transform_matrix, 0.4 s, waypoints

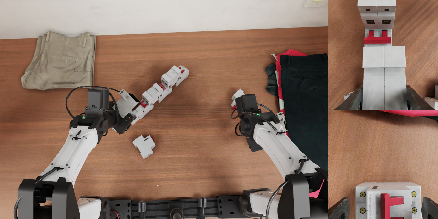R 239 -317 67, 11 -49 -87, -98 -19 -2, 71. L 325 145 96, 40 -44 -80, -73 -68 1, 37. Camera 28 24 904, 36 0 -93, -4 -100 -1
right matrix: 0.154 -0.982 0.109 0.239 -0.854 -0.187 -0.486 -0.317 0.497 -0.018 -0.867 0.067; gripper: 0.071
left matrix: 0.546 -0.735 0.401 0.325 -0.586 -0.678 -0.444 0.145 0.599 0.007 -0.801 0.096; gripper: 0.037

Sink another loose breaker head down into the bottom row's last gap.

right matrix: 0.174 -0.980 0.091 0.236 -0.853 -0.196 -0.484 -0.317 0.492 0.007 -0.871 0.062; gripper: 0.070
left matrix: 0.528 -0.737 0.421 0.336 -0.584 -0.675 -0.450 0.144 0.616 -0.008 -0.788 0.102; gripper: 0.026
